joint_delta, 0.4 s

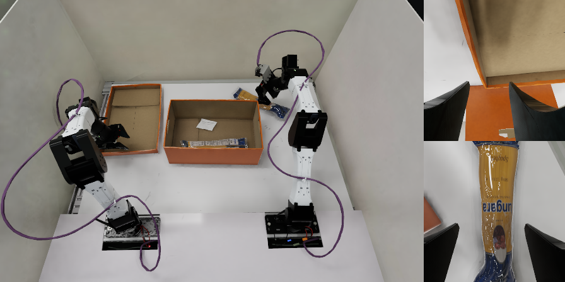R joints -2 144 138 -55 -34 -53, 578 -251 94, 42 55 -72, 84 -53 9, 84. L joints 21 105 81 -64 10 -68, 332 369 83, 8 -16 -98, 100 1 8, 50. Camera -165 4 933, 51 -1 -86, -2 -100 0

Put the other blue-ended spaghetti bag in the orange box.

R500500500500500500501 L507506497470474493499
